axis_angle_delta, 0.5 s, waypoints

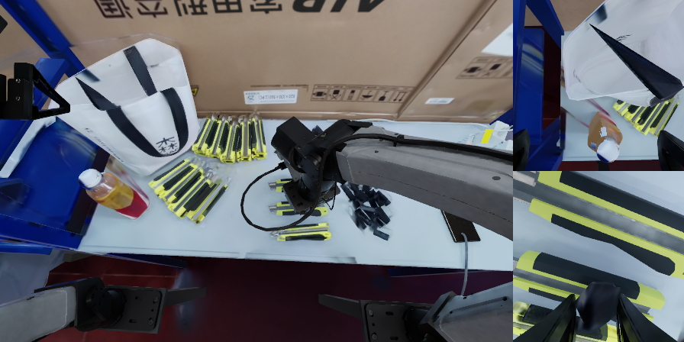R 238 -93 39, 0 1 -100, 47 -88 0, 32. L 280 353 308, 45 -2 -89, 0 -100 2, 98. Camera 65 0 556, 44 4 -90, 5 -100 -2

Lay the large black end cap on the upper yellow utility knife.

right position: 0.0 0.0 0.6; rotation: -0.58 0.61 0.54 0.2; gripper: 4.6
left position: 0.0 0.0 0.0; gripper: 9.8
